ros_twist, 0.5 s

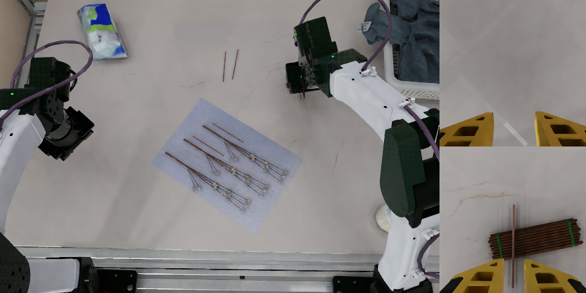R 479 -156 60, 47 5 -88, 14 -99 1, 13. L 286 344 118, 14 18 -97, 77 -63 0, 28. Camera 0 -4 856, 35 5 -93, 3 -100 -4

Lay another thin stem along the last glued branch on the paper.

right_twist: {linear: {x: 0.000, y: 0.002, z: 0.000}, angular: {x: 0.00, y: 0.00, z: 0.00}}
right_gripper: {position: 0.013}
left_twist: {linear: {x: 0.001, y: 0.001, z: 0.001}, angular: {x: 0.00, y: 0.00, z: 0.00}}
left_gripper: {position: 0.028}
